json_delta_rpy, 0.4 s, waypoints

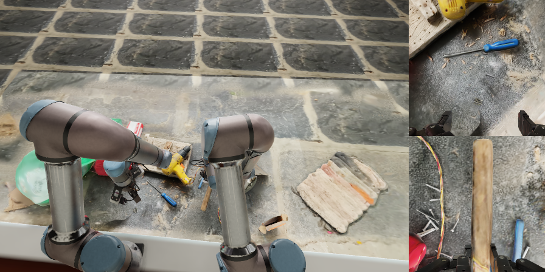R 448 -74 70, -3 -7 -100, 31 95 -8, 27. L 311 320 222, 0 0 -100, -77 -64 0, 87. Camera -93 -15 1308, 57 -1 -82, 1 -100 2

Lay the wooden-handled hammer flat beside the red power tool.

{"right": {"position": {"x": -6.1, "y": 7.1, "z": 7.3}, "rotation": {"roll": 0.2, "pitch": -0.1, "yaw": 0.0}, "grip": 0.00}, "left": {"position": {"x": 0.2, "y": 0.2, "z": -0.3}, "rotation": {"roll": -0.1, "pitch": 0.1, "yaw": -0.3}, "grip": 1.00}}
